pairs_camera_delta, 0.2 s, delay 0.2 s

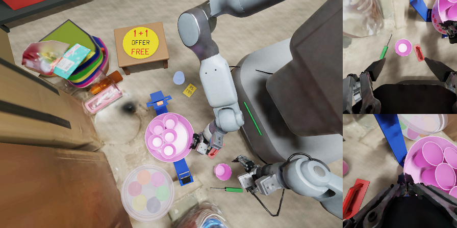R 96 176 849, -44 52 73, -86 -47 -18, 3. L 283 253 709, -24 29 93, -38 -90 19, 99. Camera 937, 0 -21 -98

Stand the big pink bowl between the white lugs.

R: position x=+2 y=+2 z=+11 rotation rx=+0.4 ry=+0.1 rz=-0.2 grip=+16 | L: position x=+0 y=+0 z=+0 grip=+1
